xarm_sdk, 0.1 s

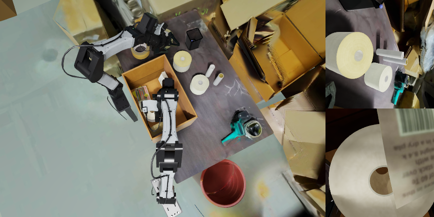R 154 98 78, -32 13 -94, 35 94 1, 98. L 369 345 172, 72 -39 -57, 44 -37 82, 98. Camera 75 -122 1047, 11 22 -97, 89 -46 0
right.set_servo_cartesian([153.8, 98.4, 78.3, 179.5, -20.1, 159.5])
right.set_gripper_position(850)
left.set_servo_cartesian([369.5, 344.7, 171.6, 124.9, -5.5, 58.1])
left.set_gripper_position(849)

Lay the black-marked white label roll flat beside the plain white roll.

right.set_servo_cartesian([153.7, 98.4, 78.2, 179.5, -20.1, 159.5])
right.set_gripper_position(815)
left.set_servo_cartesian([369.5, 344.6, 171.7, 124.9, -5.5, 58.1])
